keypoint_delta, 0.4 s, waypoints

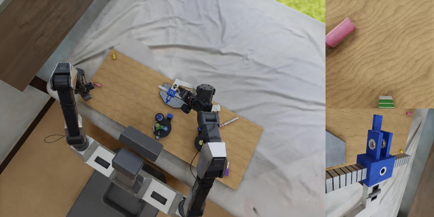R 99 888 298, -42 62 66, -70 -69 20, 34. L -471 1166 361, 0 100 0, 48 0 -88, 31. Camera 1229, 0 97 23, 100 0 0

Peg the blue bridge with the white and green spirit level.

R500500500497497501503503499 L500504499485500526514501472
